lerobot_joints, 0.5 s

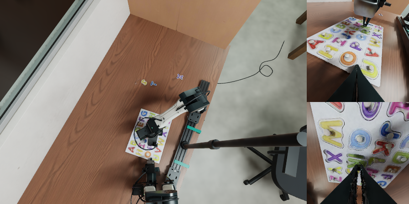R joints 51 108 66 -47 1 -56, 208 -6 41, 1 1 -100, 96 29 1, 8. L joints 26 94 8 -12 62 89, 155 165 19, 34 -81 -47, -88 -45 13, 0. Camera 166 119 1115, 11 -27 -96, -92 -39 0
{"right_j1.pos": 51.1, "right_j2.pos": 108.1, "right_j3.pos": 65.8, "right_j4.pos": -47.5, "right_j5.pos": 1.0, "right_j6.pos": -55.8, "right_grip.pos": 9, "left_j1.pos": 25.8, "left_j2.pos": 93.9, "left_j3.pos": 8.5, "left_j4.pos": -11.6, "left_j5.pos": 61.9, "left_j6.pos": 88.6, "left_grip.pos": 0}

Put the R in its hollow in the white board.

{"right_j1.pos": 51.3, "right_j2.pos": 109.5, "right_j3.pos": 65.8, "right_j4.pos": -47.8, "right_j5.pos": 0.8, "right_j6.pos": -57.0, "right_grip.pos": 0, "left_j1.pos": 25.7, "left_j2.pos": 94.2, "left_j3.pos": 8.6, "left_j4.pos": -11.4, "left_j5.pos": 54.9, "left_j6.pos": 88.4, "left_grip.pos": 0}
